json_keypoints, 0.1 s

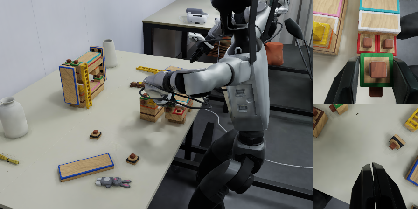R 233 -267 130, 58 25 -77, 38 -92 -1, 0. L 211 103 105, -3 -68 -73, -100 -4 8, 31. Camera -87 1000 638, 31 -81 -49, -93 -36 0
{"right": {"points": [163.2, -297.2, 222.8, 229.6, -257.8, 130.4, 237.2, -276.3, 130.2]}, "left": {"points": [215.3, 184.7, 193.4, 185.6, 102.4, 107.4, 236.7, 104.2, 103.3]}}

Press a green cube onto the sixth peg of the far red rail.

{"right": {"points": [163.1, -297.3, 222.8, 229.5, -257.8, 130.4, 237.2, -276.3, 130.2]}, "left": {"points": [215.4, 151.7, 194.6, 206.5, 73.4, 103.5, 226.5, 74.0, 103.3]}}
